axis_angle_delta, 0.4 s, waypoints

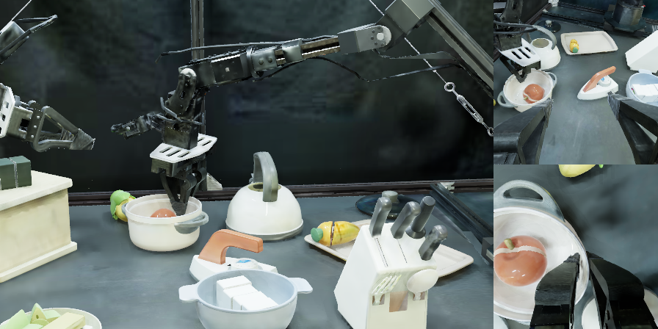R 277 40 36, 8 14 -99, 87 -50 0, 3. L 89 170 200, 27 -90 -33, -94 -32 10, 59. Camera -896 60 436, 96 -10 -27, -11 -99 0

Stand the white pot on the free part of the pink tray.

right position: -0.2 -0.8 5.8; rotation: 0.59 -0.70 0.39 0.7; gripper: 0.0
left position: 0.0 0.0 0.0; rotation: -0.60 -0.77 -0.21 0.1
